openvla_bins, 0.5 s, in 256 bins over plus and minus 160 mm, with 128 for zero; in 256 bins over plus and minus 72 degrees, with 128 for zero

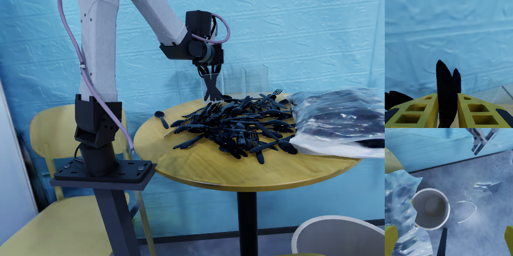R 523 -310 498, 23 60 77, 96 -2 -27, 94. L 68 -239 898, 29 -17 94, 95 0 -30, 15. Camera 283, -12 -92 -38

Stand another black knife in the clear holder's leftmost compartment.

128 128 128 128 128 128 255 128 128 128 129 128 128 82
